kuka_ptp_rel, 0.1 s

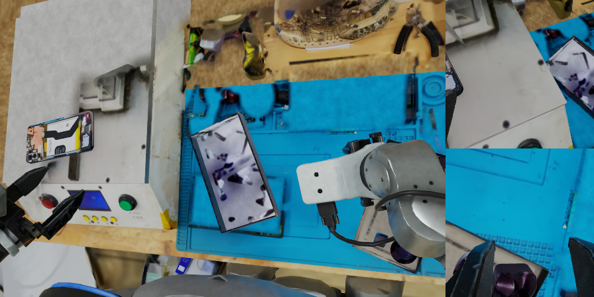R joints -37 -78 35 -45 20 40 57, 205 -113 100, 10 41 -91, 96 20 20, 40. L joints 49 64 104 -33 -71 78 -55, 159 280 240, 73 -33 -59, -37 -93 6, 82. Camera 156 -196 708, 11 42 -90, 6 -91 -42

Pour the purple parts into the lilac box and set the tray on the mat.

R: PTP_REL {A1 -1.87, A2 0.68, A3 2.64, A4 0.34, A5 -3.22, A6 -2.16, A7 2.56}
R: GRIP(39.7)
